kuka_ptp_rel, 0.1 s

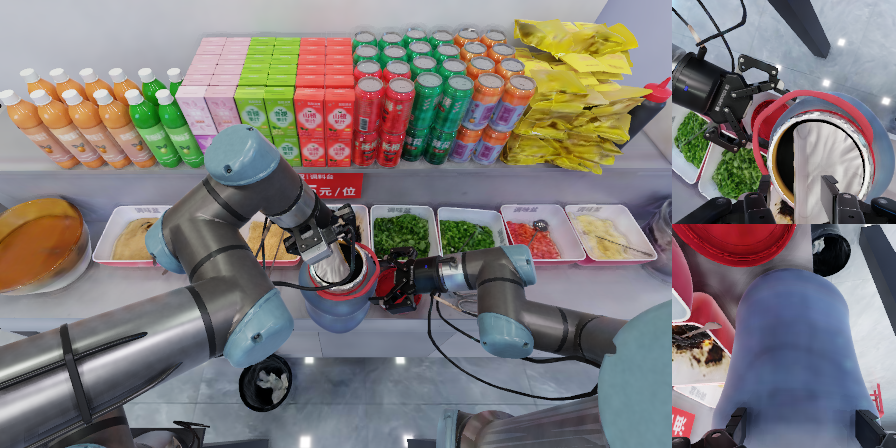R joints 76 -86 150 -148 -35 -97, 363 -82 200, 14 80 -58, -98 17 0, 88. L joints 36 -96 121 -137 -96 -75, 380 2 344, 13 -37 -92, -32 87 -39, 45. Camera 73 2 882, 55 0 -83, 0 -100 0

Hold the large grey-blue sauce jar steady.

R: PTP_REL {A1 -0.18, A2 -0.11, A3 0.03, A4 0.10, A5 -0.09, A6 -0.14}
L: PTP_REL {A1 0.00, A2 0.08, A3 0.00, A4 -0.08, A5 0.00, A6 0.00}
L: GRIP(42.6)
